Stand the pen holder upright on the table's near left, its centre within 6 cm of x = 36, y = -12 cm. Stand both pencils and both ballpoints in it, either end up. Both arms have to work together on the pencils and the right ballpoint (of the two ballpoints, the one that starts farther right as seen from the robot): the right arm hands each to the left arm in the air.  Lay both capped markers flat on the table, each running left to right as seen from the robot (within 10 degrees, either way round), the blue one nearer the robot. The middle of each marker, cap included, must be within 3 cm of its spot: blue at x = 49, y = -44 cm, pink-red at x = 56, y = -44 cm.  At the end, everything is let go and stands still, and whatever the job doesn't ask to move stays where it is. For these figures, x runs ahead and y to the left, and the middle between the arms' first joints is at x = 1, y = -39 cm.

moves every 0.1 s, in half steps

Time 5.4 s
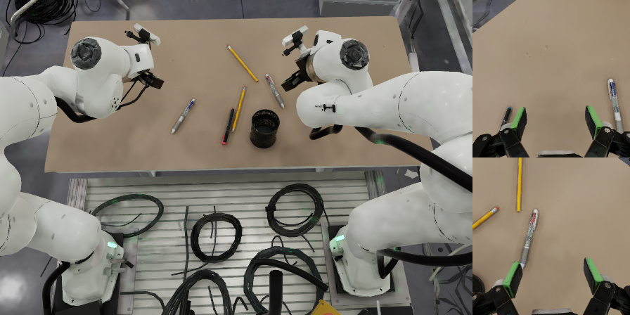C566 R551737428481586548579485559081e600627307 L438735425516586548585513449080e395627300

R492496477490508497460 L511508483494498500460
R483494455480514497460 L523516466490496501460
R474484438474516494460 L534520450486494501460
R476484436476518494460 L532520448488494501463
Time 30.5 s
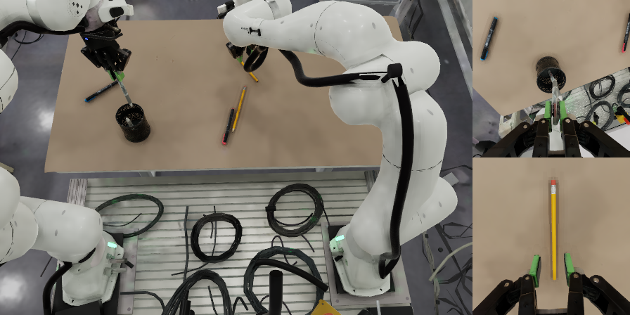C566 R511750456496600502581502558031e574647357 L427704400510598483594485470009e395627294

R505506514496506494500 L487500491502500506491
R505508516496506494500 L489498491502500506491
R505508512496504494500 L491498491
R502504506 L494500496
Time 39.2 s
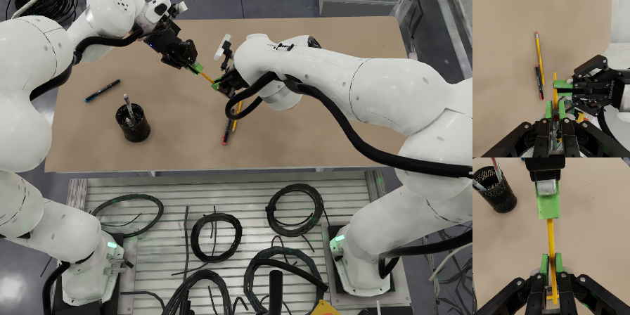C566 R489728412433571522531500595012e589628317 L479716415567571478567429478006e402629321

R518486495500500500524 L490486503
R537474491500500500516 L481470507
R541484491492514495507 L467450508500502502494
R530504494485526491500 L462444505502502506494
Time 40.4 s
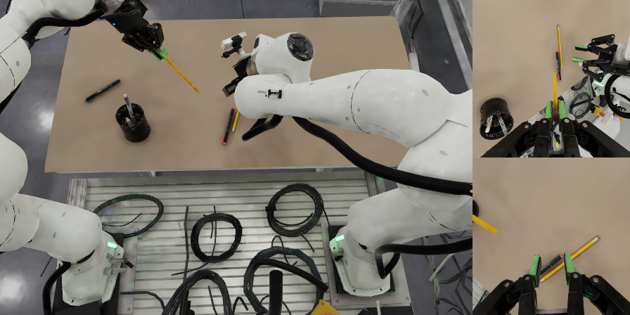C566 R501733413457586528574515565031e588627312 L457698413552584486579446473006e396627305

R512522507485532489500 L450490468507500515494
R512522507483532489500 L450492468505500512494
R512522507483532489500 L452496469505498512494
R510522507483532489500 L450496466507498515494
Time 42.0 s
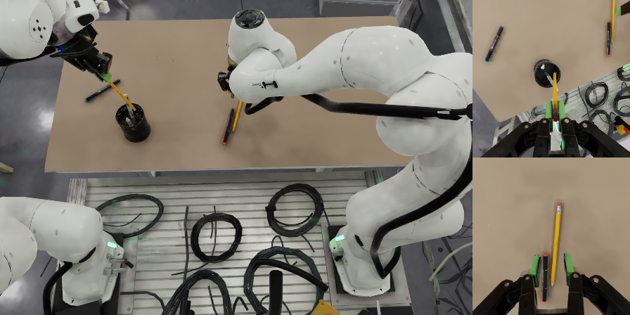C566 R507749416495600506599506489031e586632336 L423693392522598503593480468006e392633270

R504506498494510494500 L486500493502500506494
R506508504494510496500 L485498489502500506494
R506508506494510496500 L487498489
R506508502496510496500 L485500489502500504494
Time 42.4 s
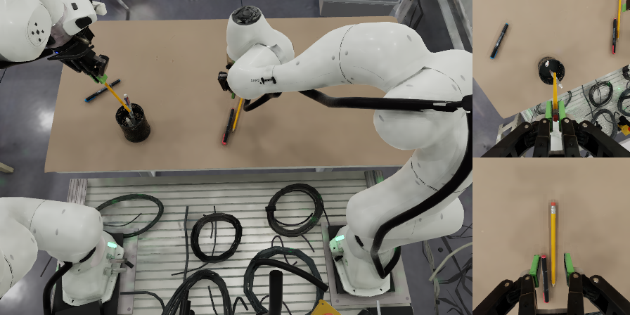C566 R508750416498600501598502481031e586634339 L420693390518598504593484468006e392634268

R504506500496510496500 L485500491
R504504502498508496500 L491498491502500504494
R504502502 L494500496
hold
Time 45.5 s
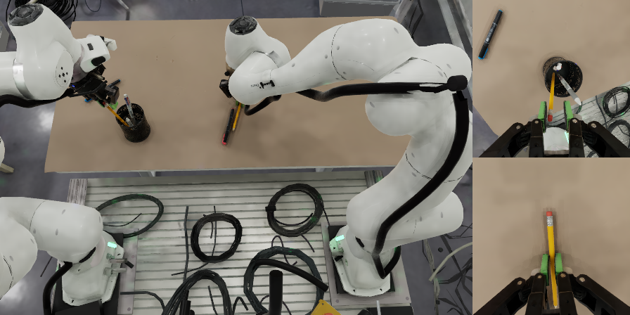C566 R508759418500600500597500476006e584637346 L418719389516599505594486468024e392634268

R494446498506486504494 L506450504498500496500
R492458495514472507494 L512444507497500492500
R490476495517470511494 L527456514495502488508
R490478495517470511494 L541472521493502487508
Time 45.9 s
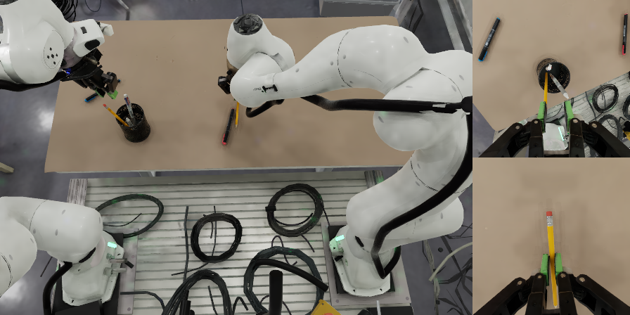C566 R506752417495600508600505492006e585633339 L421709390521598503593481468025e391634269

R486472495515468511494 L548490525491502487507
R484472495517468511494 L546492525493500485500
R484476495517470511494 L544494525493500485500
R484476495517470509494 L544498523493502485500
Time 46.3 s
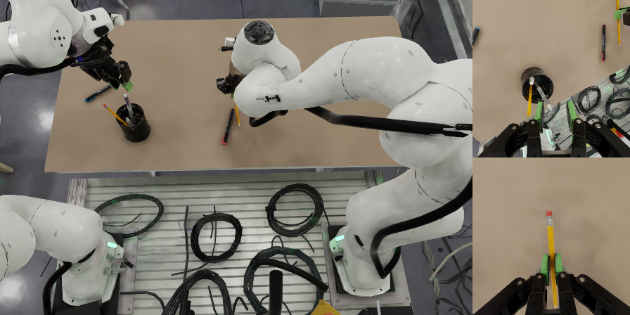C566 R503746417484597519597513520006e586630330 L431708395532595497590469469032e391630279

R482476495517468509494 L548504525493502485500
R480474495517468511494 L548504527493502485500
R484478495517470511494 L544504527495502486500
R482478495517470511494 L544504527495500486500
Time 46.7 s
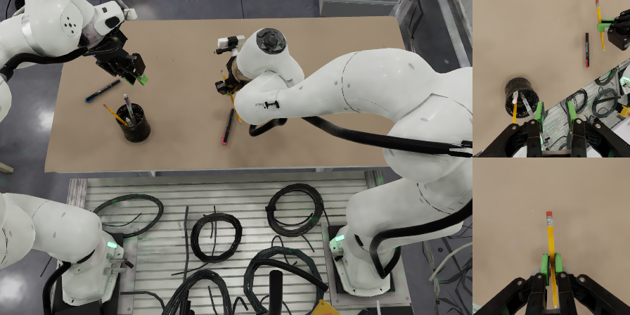C566 R499742416472593526589515543006e586629324 L441709401541591492586459470032e392628289

R480478493515468509494 L546506525493500485500
R478478492515468511494 L546504525493502485500
R478476494517470511494 L546504527493502485500
R480478493517470511494 L546504527493502485500
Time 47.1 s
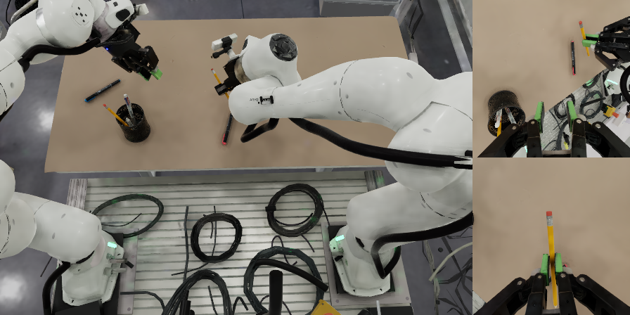C566 R494737415459587528575514564006e585629320 L450710406550586487581449472032e393627299

R480478493517468509494 L546504523495502486500
R478476494517468511494 L546504523495500486500
R476476494517468511494 L544506525493500485500
R476478494515470511494 L544506527493502487500
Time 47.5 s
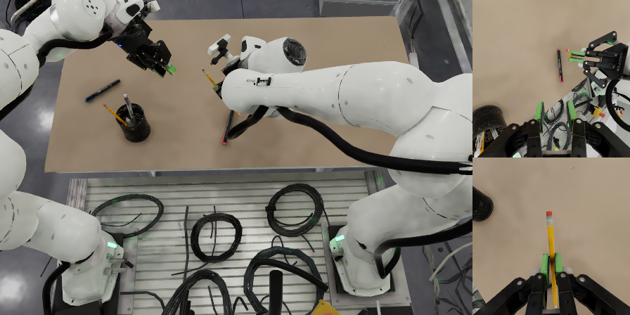C566 R491734413449581528559510580006e585628319 L459711409557580484576441474032e395627307

R486484499510482507494 L527502518497502492500
R488486499508484507494 L523500514496500494500
R488488495510482507494 L523498510497500492500
R484484495509482509494 L527504514497500492500
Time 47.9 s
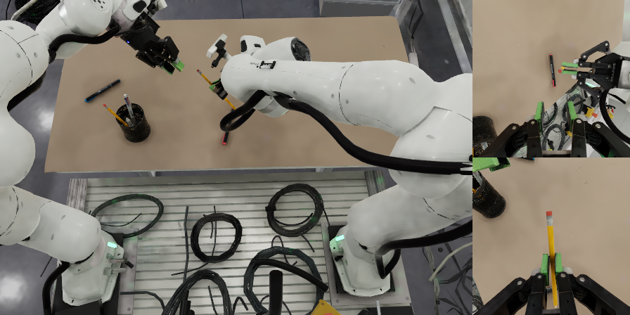C566 R487731413440576525546506589006e585628319 L465712413562576480572435476032e398627313

R490488499508488505494 L519504513498500494500
R490490497506490504494 L513500509498500494500
R490490495506488504494 L514498507
R492490497506488504494 L515502509498502496500
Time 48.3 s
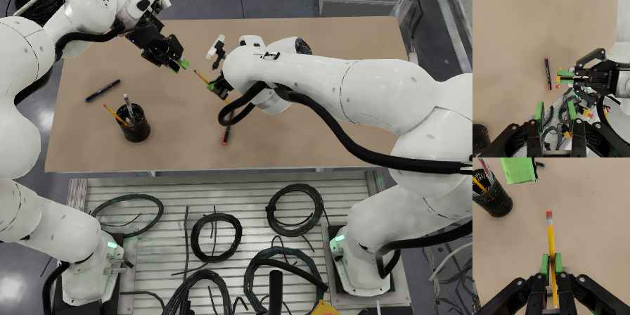C566 R486730412437574524539504592006e585628319 L468712414564574479570432477032e399628316

R492488499506490504494 L515502509498502494500
R490488497506490504494 L513500509496500494500
R490490497506490504494 L512502507
R496492500504494502494 L508500505
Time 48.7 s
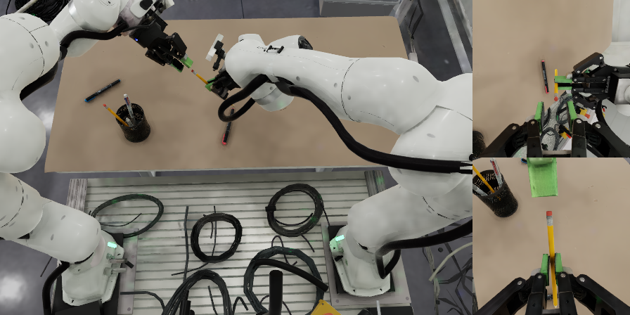C566 R484729412433571522532501595006e586628319 L470713416566571478568430478032e400628319

R498496500 L504498502
R498496498
R498496498
hold
hold
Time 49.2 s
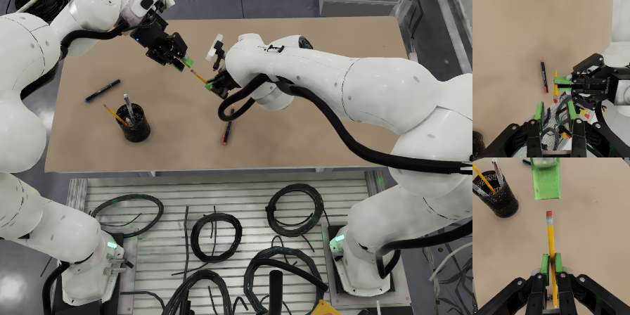C566 R484728412433571522531500595006e586628319 L471713416566571478568430478032e400628319

hold
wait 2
L510512497
L521522493
L525526492
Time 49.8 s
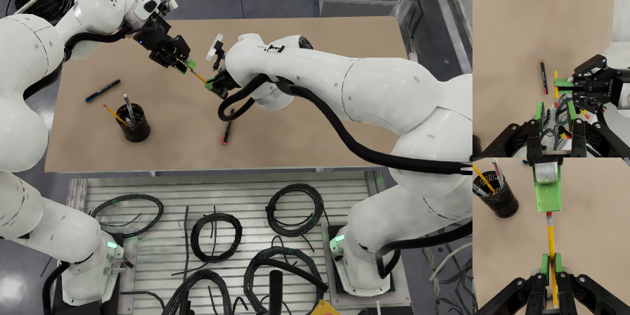C566 R484728412433571522531500595006e586628319 L472715416566571478568430478032e400628320

L514514495
L506508496
L508510495
L512514495
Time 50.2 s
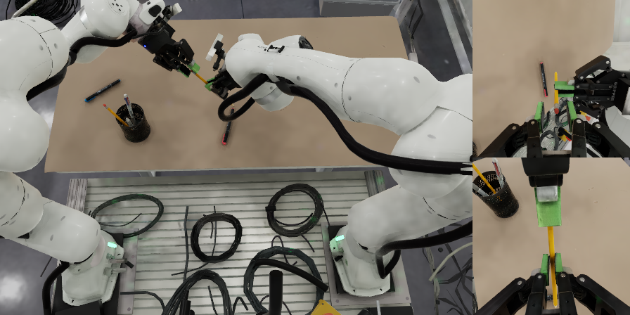C566 R484728412433571522531500595006e586628319 L475718414566571478568430478032e401629320

L512512497
L510510497
L508510497
L506508496500500498468
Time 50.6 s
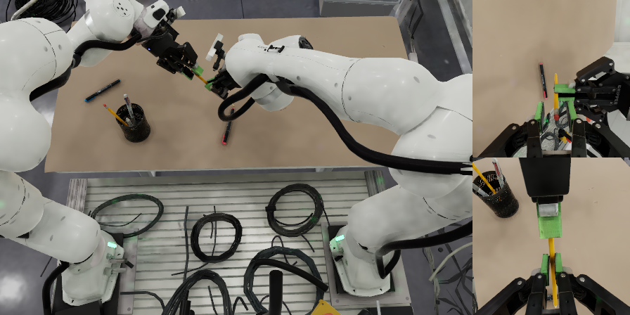C566 R484728412433571522531500595006e586628319 L477720414567571478568430478031e402629321

L504506498500500498468
L502502498500500500470
L500500500502500500480
L500500500502500500489
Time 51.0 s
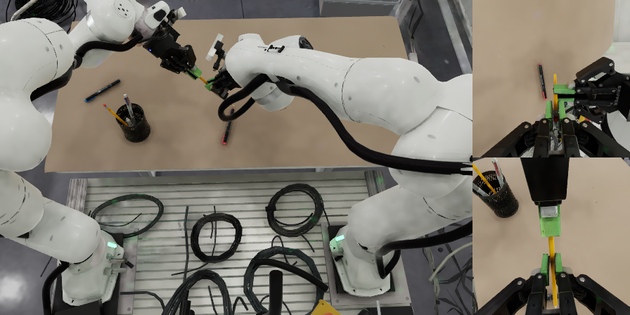C566 R484728412433571522531500595006e586628319 L478720414567571478567429478006e402629321

L498502500502500500494
L498502500500500500494
L498502500500500500494
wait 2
R500500500500500500525
R502498500500500500525
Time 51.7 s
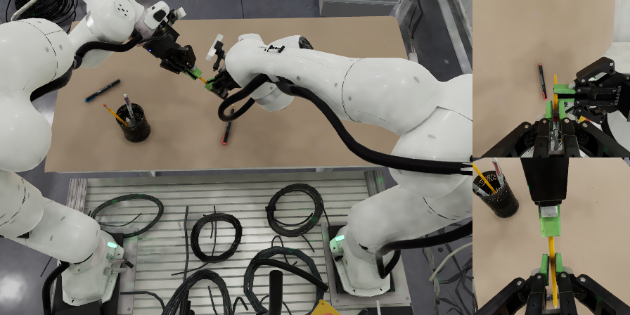C566 R484728412433571522531500595011e586628318 L477720414567571478567429478006e402629321

R517486493500500500524 L494490502
R533474486500500500516 L492474501
R535486482492514495508 L484456505
R527504482485526491500 L478450504
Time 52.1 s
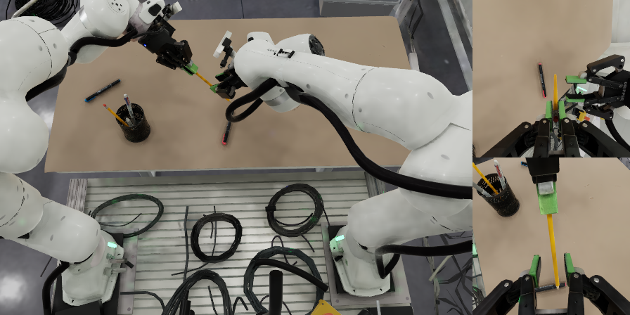C566 R489724410433571523535502594032e588627311 L475716415567571478567429478006e401629320

R513524485483530487500 L476446502500502506494
R513520487483532489500 L474448500501502510494
R515520489483532489500 L474452498503500518494
R515520487485530487500 L472462494504500522494
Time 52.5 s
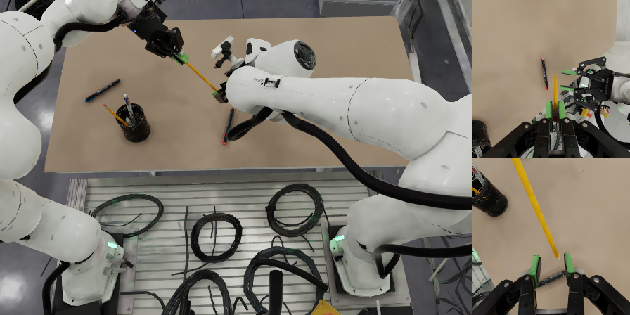C566 R492729407446580527558512581032e587628308 L469706416560577480573436476006e399628316

R513522489485530487500 L473468490504502524494
R511522489485532489500 L473468488504502524494
R509522489485532489500 L469470486504500524494
R509522489483532489500 L469472482504500524494
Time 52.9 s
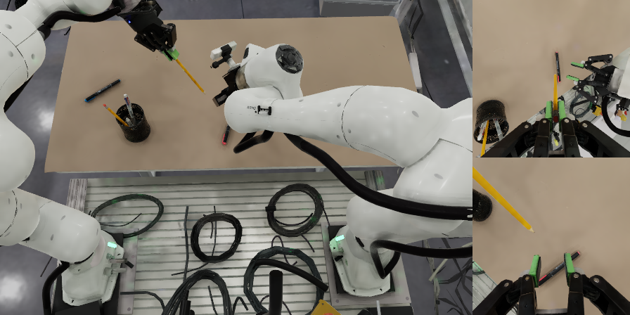C566 R494733404457586528574515566032e585628306 L463700414548586482582449473006e398627312

R511522489483532487500 L468478478502502524494
R509522491485530489500 L465480479502502524494
R507522490485530489500 L466482477504500524494
R505522490483530489500 L466484474506500525494
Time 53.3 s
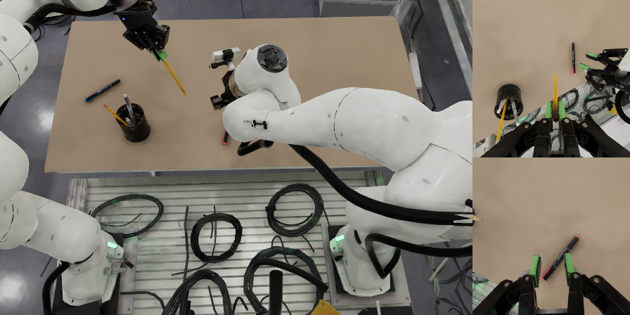C566 R496738401472593524589516543032e582629305 L455696409530594485590467471006e397627306

R505520492483532487500 L466488472506500525494
R503520492485532489500 L466490472504500524494
R505524490485530489500 L466492472504500524494
R505524490485530491500 L466494470504500524494
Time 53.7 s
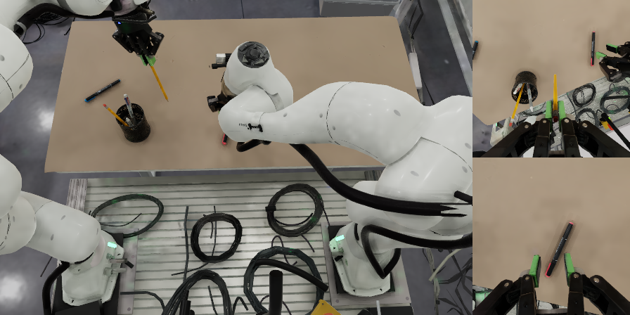C566 R497743399484597518597513519032e579629309 L448694404513599488594484469006e396627300

R505522492483530491500 L466496470504500522494
R503520492483530491500 L466496472504500522494
R500512496490518493500 L479496482503500514494
R498508498492514493500 L483496483503500512494
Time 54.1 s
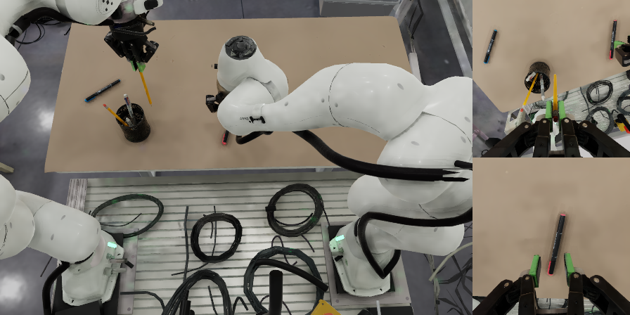C566 R498746397492599510600508500032e582629319 L442694400500600491595497468006e395627295

R503512492492516493500 L481498485503500512494
R500510496492516495500e554508592 L479496480503500514494
R504508502494512498500 L489494485503498510494
R500506496496510496500 L491498489501498510494
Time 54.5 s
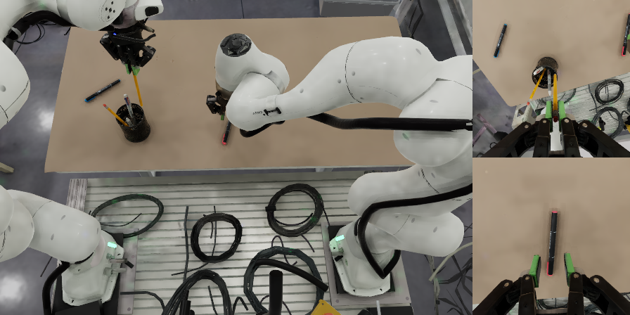C566 R499749396496600505599505490032e589631333 L439694397492599493595506468006e395627292

R496504494496512496500 L489498489501500510494
R500508498494514496500 L487496487501500510494
R502510500492512495500 L487496489503500510494
R500508498492512495500 L489496489503500510494
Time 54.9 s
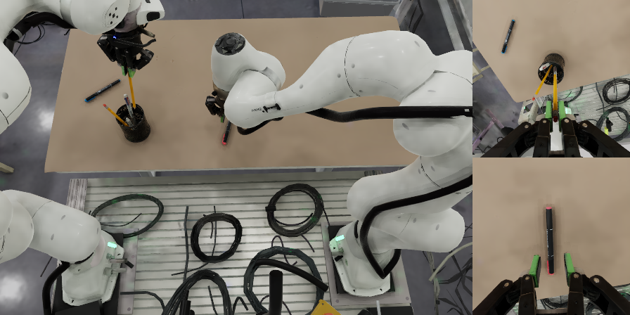C566 R500751395500600500598500480032e590632337 L437693395485599494594513468006e395627291

R498502500496506498500 L495498492
L498498496
hold
hold
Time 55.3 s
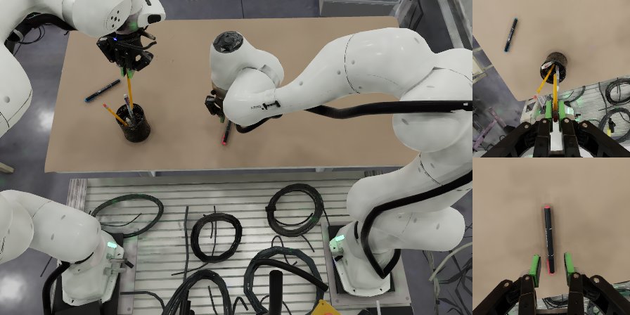C566 R499751395500600499598500479032e590633339 L436693395483598495594515468006e395627290

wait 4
L500524498
L500548498
L502572500
L502572502
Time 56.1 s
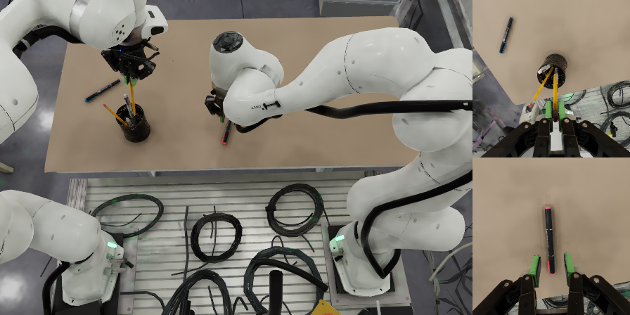C566 R499751395500600499598500479032e590633339 L436701394482598495594515468006e395627290

R498520502 L502570500
R496540504500502500500 L502570502
R496550504 L502560502
R500542504 L502550502
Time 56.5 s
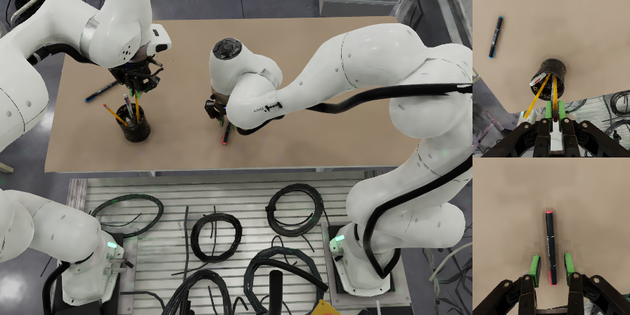C566 R499757395500600499598500478032e591635345 L436715394483598495594515468006e395627292

R500524502 L502532502
R498518500 L502524502
R500510502502500500469 L500512502500500500518
R502506502500500500469 L500508502500500500518
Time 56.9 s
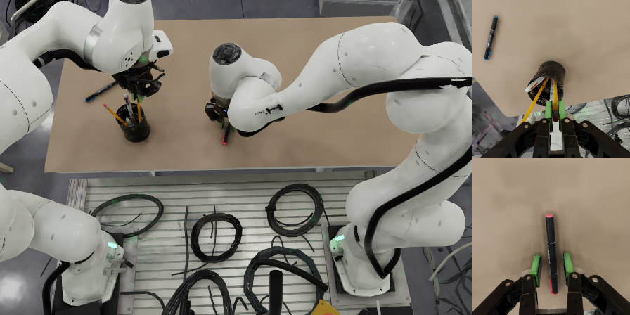C566 R498761396500600500598500478025e590637348 L437720394483598495594515468011e396627293

R502500500500500500471 L500502502500500500517
R502500500500500500480 L500502502500500500508
R502500498500500500489
R502500498500500500490
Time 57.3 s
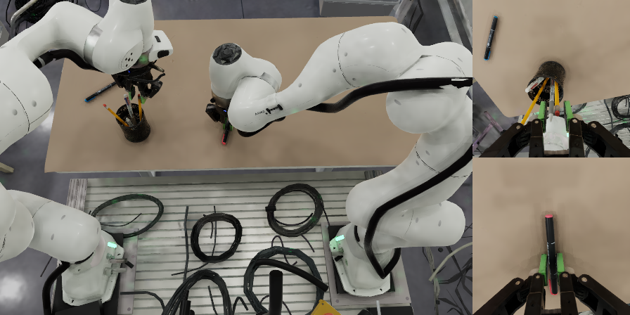C566 R498761396500600500598500478010e590637347 L437721394483598495594514468024e396627293

R502480502500500500490 L500478502
R502458506500500500490 L502452502
R504452522500516500490 L483448515500506498507
R506464534500530498490 L464464528500512496507
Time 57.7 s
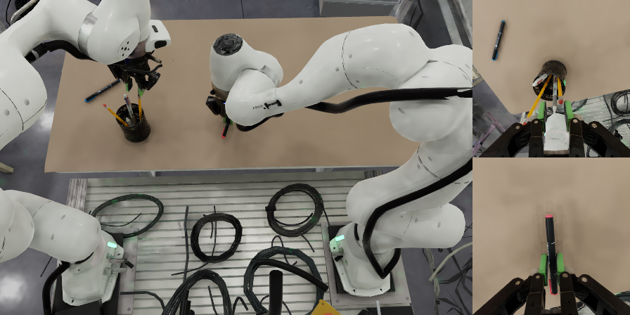C566 R499754399500600500595500470010e590635344 L435713397484599496593514465028e395627292

R505484544498534500490 L449504536498514494506
R503490548498534500490 L453522537498514494500
R503494548500534500490e491510517 L457536535500516496500
R505494548500534498490e489510515 L455538535500516496500
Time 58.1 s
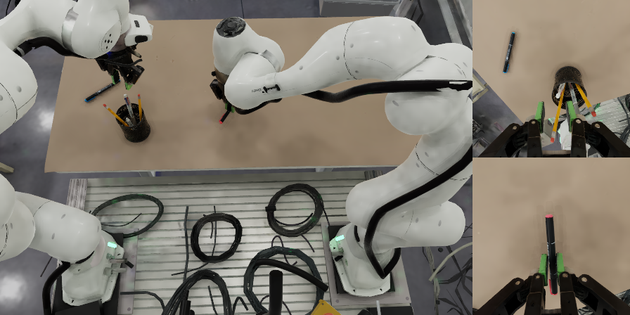C566 R501752409500600500585500447010e590637347 L425717404487599497589510456031e394627295

R503496546500536498490 L456538533500514496500
R503498548500536500490 L457540535500514494500
R502502552500534500490 L457540535500516494500
R504502550500534500490 L458538531500516494500
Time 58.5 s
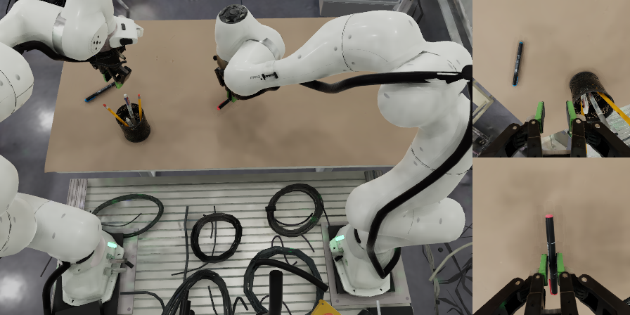C566 R502752419500600499567500426010e589639352 L416725411490600498584507446031e394627300

R502500550500534498490 L458538531500514496500
R504500550500534498490 L460540533500514496500
R502502550500534498490 L460542533500516494500
R504502550500534500490 L457540535500516494500
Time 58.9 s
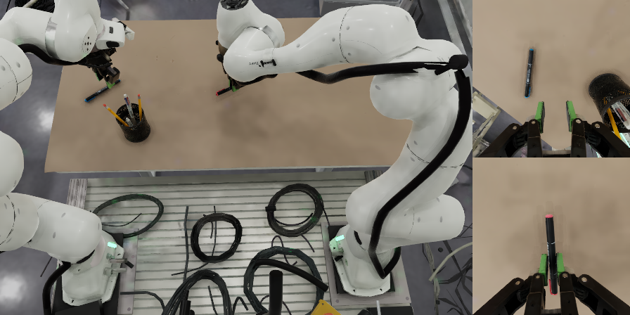C566 R503752429500600499546500411010e588643357 L407734418493600499578505437031e394627307

R504502550500534498490 L460540533500514494500
R503502548500534498490 L462540531500514494500
R500502530500520498490 L479524519500508496500
R500502526502516500490 L483520515500506496500
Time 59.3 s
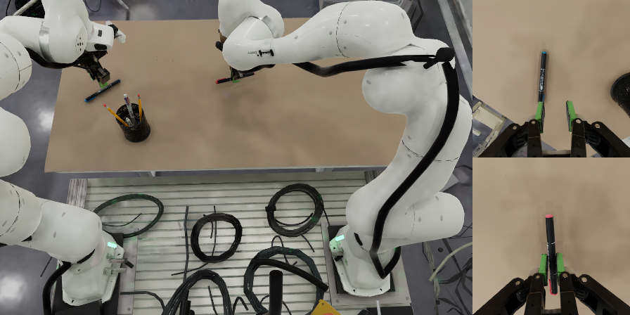C566 R504753436500600499529499404010e587646361 L400741423496600500573503432031e394627313

R502502526502520500490 L487520515500510498500
R502502532500520500490 L479528519500510496500
R501504520500512498490 L485522515500506498500
R499504516500510498490e486506503 L493514508500504498500
